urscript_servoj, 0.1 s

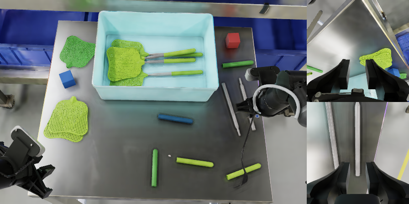R joints 1 99 -70 2 57 -8, 357 -286 46, 15 2 -99, 16 -99 0, 26. L joints 7 52 -31 -24 56 57, 192 245 78, 37 -30 -88, 63 77 0, 28. Camera 16 9 842, 41 -2 -91, 2 -100 3
servoj([0.0261, 1.7216, -1.2267, 0.0272, 0.9967, -0.1453]) # right
rq_move(179) # right
servoj([0.1264, 0.9065, -0.5496, -0.4259, 0.9688, 0.9978]) # left
rq_move(173) # left

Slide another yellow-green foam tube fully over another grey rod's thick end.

servoj([0.0290, 1.7425, -1.1866, 0.0283, 0.9363, -0.1469]) # right
rq_move(176) # right
rq_move(175) # left
